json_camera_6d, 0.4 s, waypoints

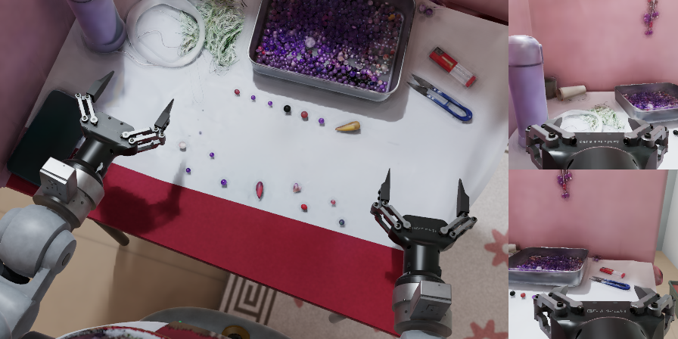R 253 6 1079, 15 -85 51, 99 15 -4, 102. L -169 -130 1109, 42 -78 47, 90 42 -10, 102. Camera 1147, 0 -26 -97
{"right": {"position": [0.253, 0.006, 1.079], "rotation": [0.039, -0.505, -0.862, 0.989, 0.145, -0.041], "gripper": 0.102}, "left": {"position": [-0.169, -0.130, 1.109], "rotation": [0.120, -0.469, -0.875, 0.901, 0.422, -0.103], "gripper": 0.102}}

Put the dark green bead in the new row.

{"right": {"position": [0.235, 0.018, 1.080], "rotation": [0.002, -0.634, -0.773, 0.997, 0.063, -0.050], "gripper": 0.051}, "left": {"position": [-0.182, -0.110, 1.095], "rotation": [0.112, -0.468, -0.877, 0.914, 0.394, -0.094], "gripper": 0.102}}
